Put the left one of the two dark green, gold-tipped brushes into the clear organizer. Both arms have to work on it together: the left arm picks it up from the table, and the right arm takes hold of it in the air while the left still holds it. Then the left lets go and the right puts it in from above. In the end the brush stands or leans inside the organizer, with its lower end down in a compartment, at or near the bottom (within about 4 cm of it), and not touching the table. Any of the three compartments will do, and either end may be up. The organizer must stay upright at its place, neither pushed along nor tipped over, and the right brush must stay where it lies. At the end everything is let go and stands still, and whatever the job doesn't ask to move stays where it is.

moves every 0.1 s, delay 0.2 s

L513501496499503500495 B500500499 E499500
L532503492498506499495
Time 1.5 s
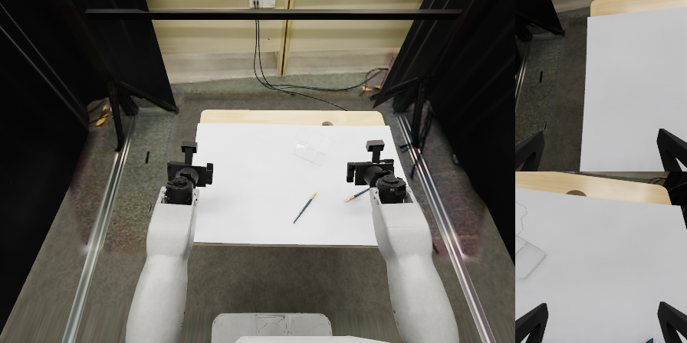C559 R586678365505562579599489502090e579648213 L446680363493562578599512499089e453649212 E500560

L550505486496510499488
L564506482495512499492
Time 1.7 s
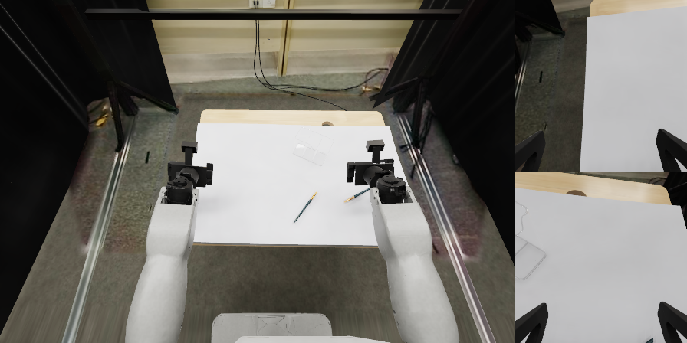C559 R586678365505562579599489502090e579648213 L449680362494563578599513497084e453649211 E500560

L568506481494513499487
L565505481494512499492
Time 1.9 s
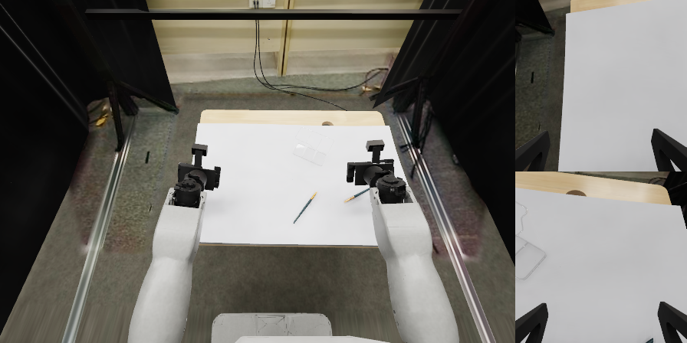C559 R586678365505562579599489502090e579648213 L457681360499565576599512491078e453649210 E500560

L563504482495512499487
L565503482495513499492
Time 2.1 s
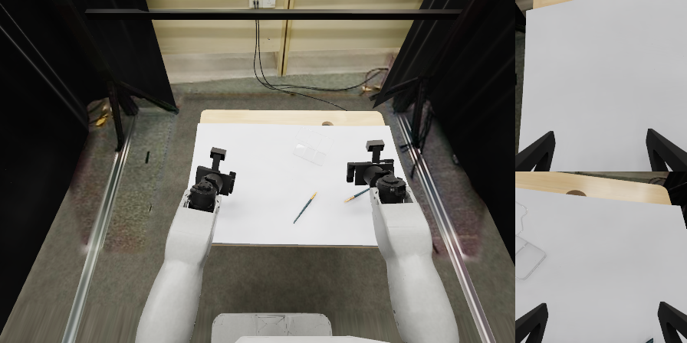C559 R586678365505562579599489502090e579648213 L470683356506568573598511482069e454649209 E500560

L565504482495513498487
L564502484495512499492
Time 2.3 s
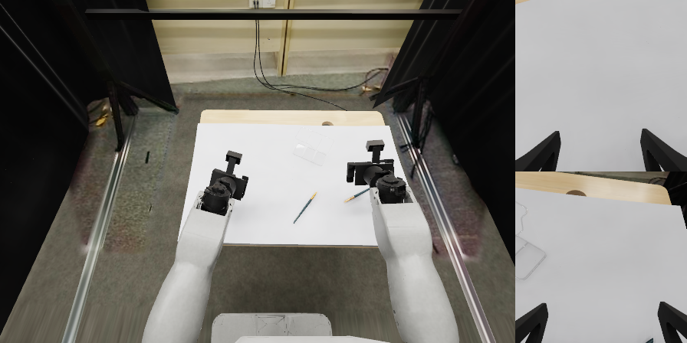C559 R586678365505562579599489502090e579648213 L486685351514572568595509471058e455649208 E500560

L563502485496512499487
L566502484496512499492
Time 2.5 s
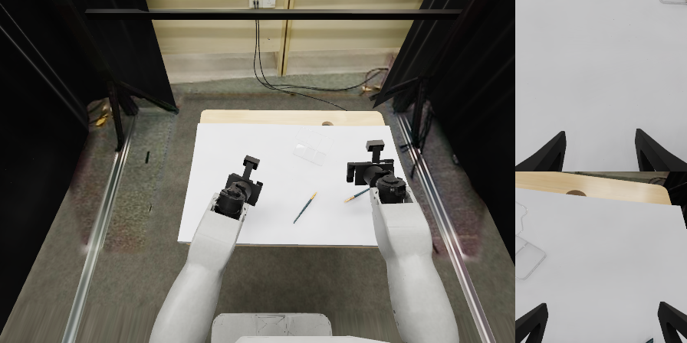C559 R586678365505562579599489502090e579648213 L498685348520574565592508463050e456649209 E500560

L566504482495513499495
L565504482494513499500
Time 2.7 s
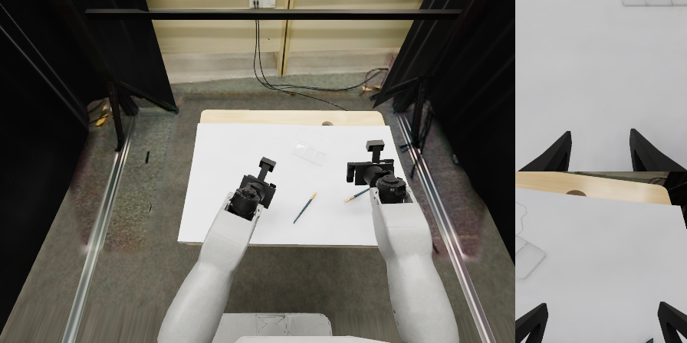C559 R586678365505562579599489502090e579648213 L510685346526575561589506455041e458649211 E500560

L562508485495512499500
L560513487496510499500
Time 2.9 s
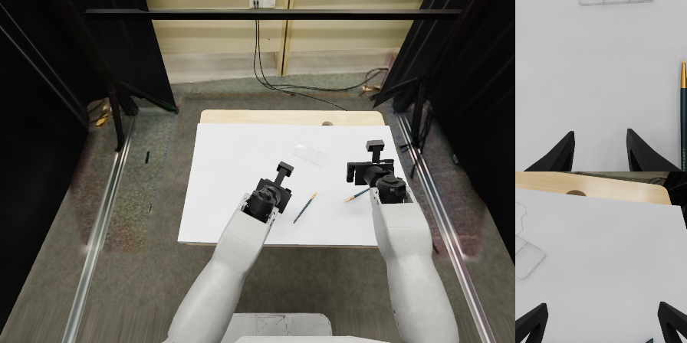C559 R586678365505562579599489502090e579648213 L520687342531577557586504448041e460649212 E500560

L542522490497506499500
L526526493
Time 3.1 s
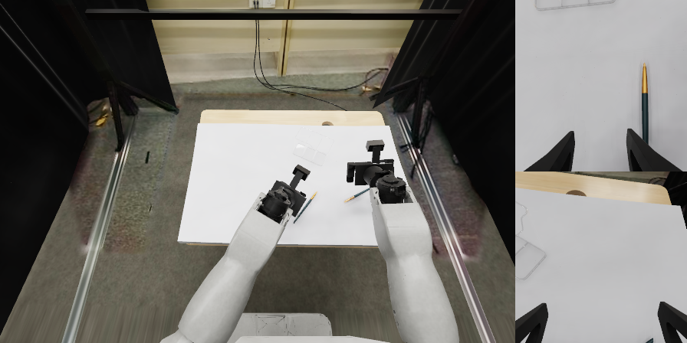C559 R586678365505562579599489502090e579648213 L531688340535578552581502442041e462649215 E500560

L511517496
L503508497
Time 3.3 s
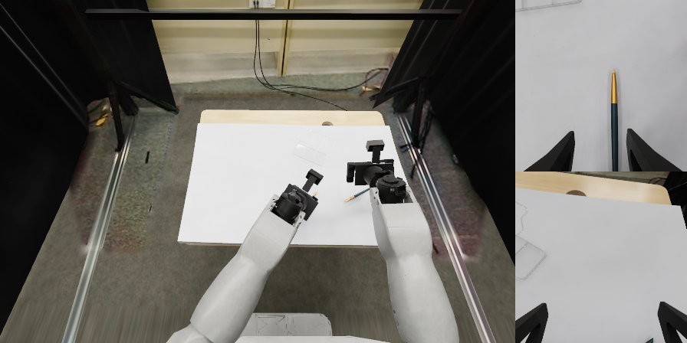C559 R586678365505562579599489502090e579648213 L540692338538578549579500439041e466649217 E500560

L503501498
L504499499
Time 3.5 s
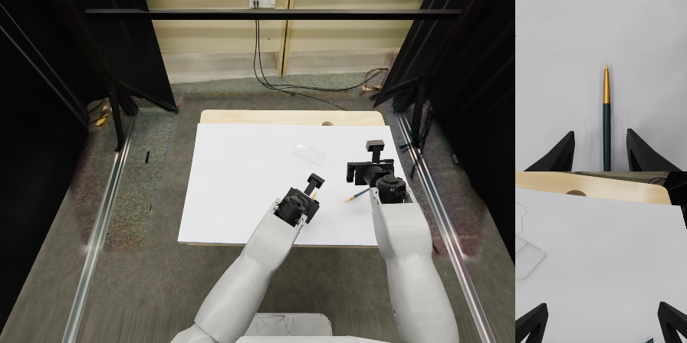C559 R586678365505562579599489502090e579648213 L540697338538579548579499439041e467649217 E500560

L504498499
L503499499
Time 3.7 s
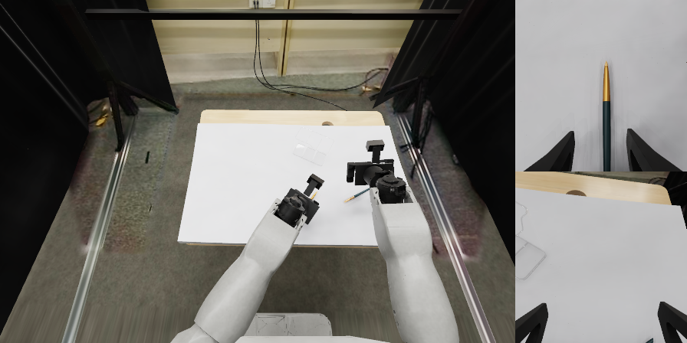C559 R586678365505562579599489502090e579648213 L540697338537579548579500439041e467649217 E500560

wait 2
L502501498
L503504496
L503506495
L503508495
L502508497500501500494
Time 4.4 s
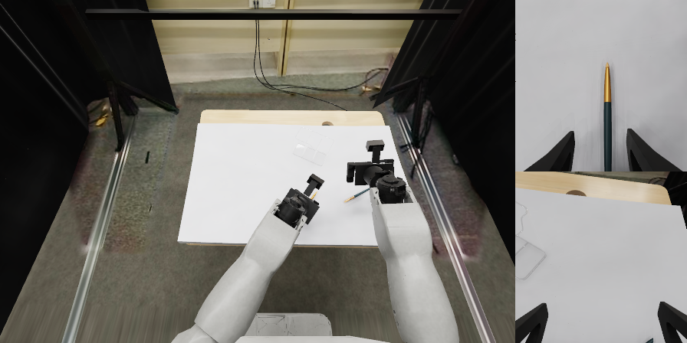C559 R586678365505562579599489502090e579648213 L540697337537579549579500439041e467649216 E500560

L501510497500501500494
L500508498
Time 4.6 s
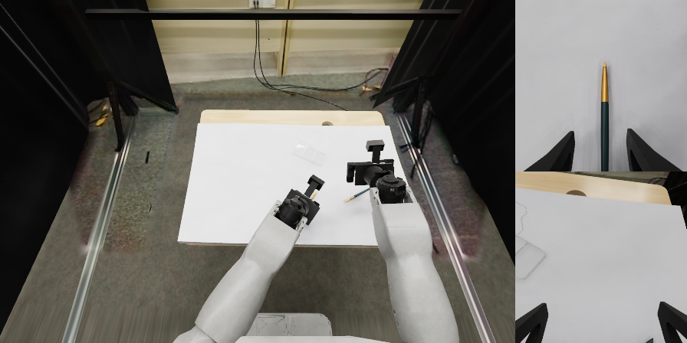C559 R586678365505562579599489502090e579648213 L541698337538578549579500439038e467649216 E500560

L500507498
L500506498
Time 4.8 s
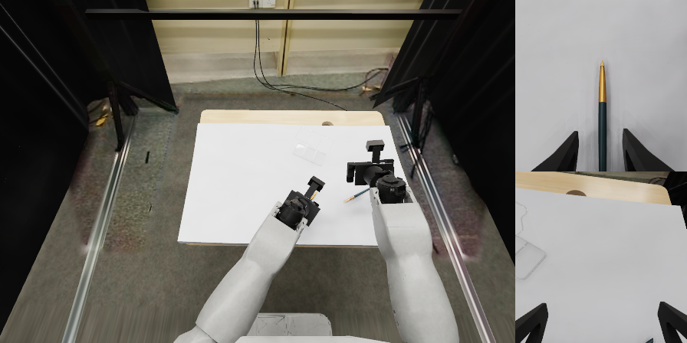C559 R586678365505562579599489502090e579648213 L541699337538578549579500438035e467649216 E500560

L500506498
L501506498
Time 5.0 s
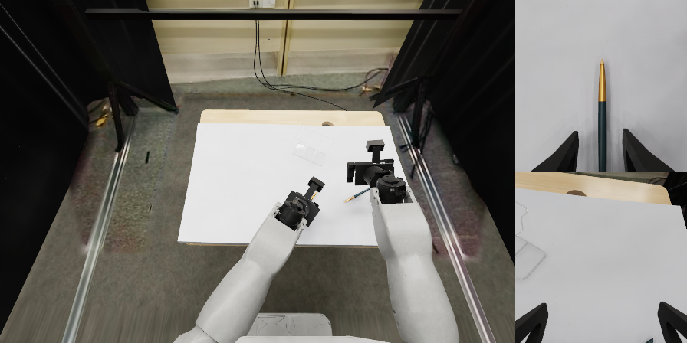C559 R586678365505562579599489502090e579648213 L541700337538578549579500438035e467649216 E500560

L500507498
L500507498
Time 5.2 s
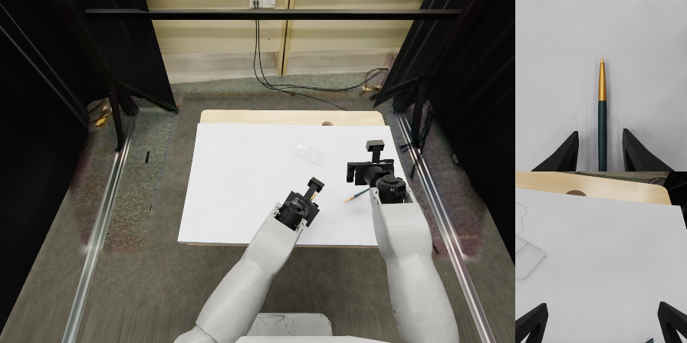C559 R586678365505562579599489502090e579648213 L541700337538578549579500438035e467649216 E500560

L500506499
L500506499
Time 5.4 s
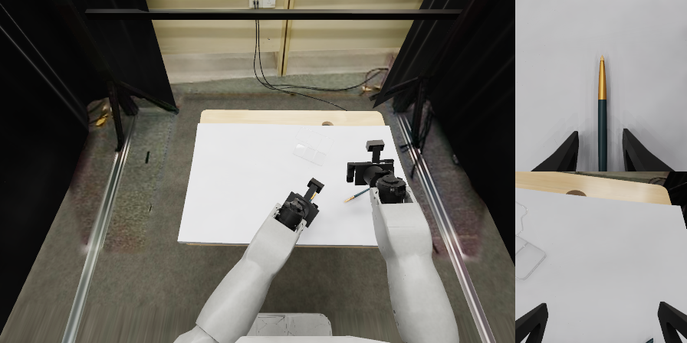C559 R586678365505562579599489502090e579648213 L541702337538578549579500438035e467649216 E500560

L500506499
L500500500
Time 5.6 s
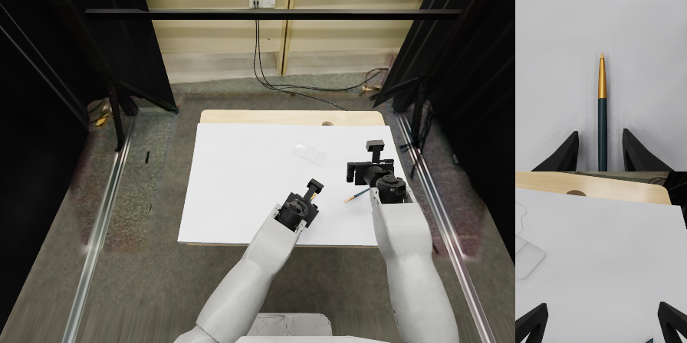C559 R586678365505562579599489502090e579648213 L541702337538578549579500438035e467649216 E500560

L500500500500500500500
hold
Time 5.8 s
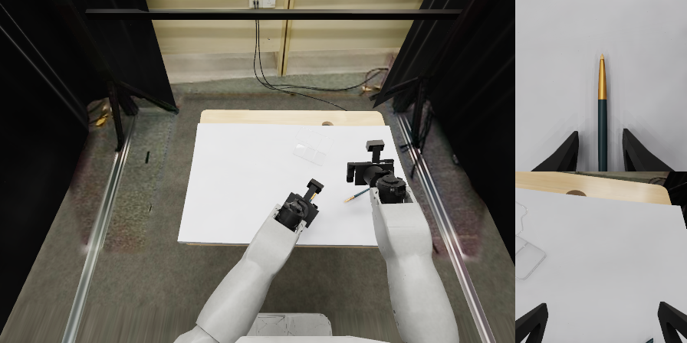C559 R586678365505562579599489502090e579648213 L541702337539578549579500438035e467649216 E500560

hold
L500501500500500500466
L500500500500500500466
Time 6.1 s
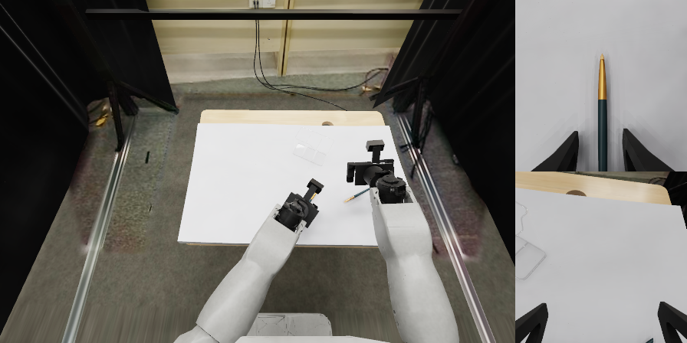C559 R586678365505562579599489502090e579648213 L541702337539578549579500438035e467649216 E500560

L500500499500500500480
L500500499500500500495
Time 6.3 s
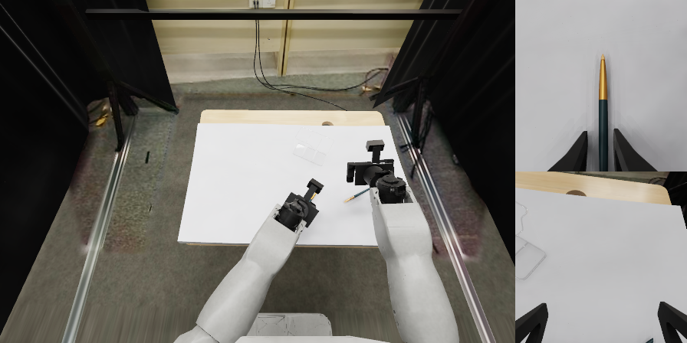C559 R586678365505562579599489502090e579648213 L541702337538578550579501438013e467649216 E500560

L500500500500500500495
L500500500500500500495
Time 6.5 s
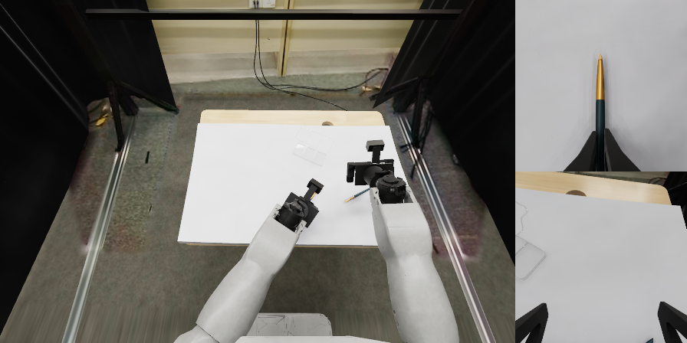C559 R586678365505562579599489502090e579648213 L541702337538578550579501438006e467649216 E500560

R500489498500499501496 L500490500500501499495
R500479497 L500481500501501498495
R494464495501490510489 L499467503507505491495
R490456492501481518492 L497458505511509485495
